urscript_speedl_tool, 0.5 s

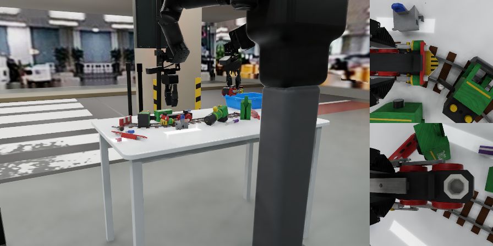R 290 166 1620, 14 97 18, -83 2 56, 36. L -73 233 1403, 3 100 2, -54 0 84, 45. Camera 344, 0 23 97, 100 0 0

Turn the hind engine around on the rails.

speedl(in_tool([-0.019, 0.013, 0.155, 0.14, -0.05, 0.68]), a=5) # right
rq_move(255) # right
speedl(in_tool([0.000, 0.000, 0.000, 0.00, 0.00, 0.00]), a=5) # left
rq_move(137) # left
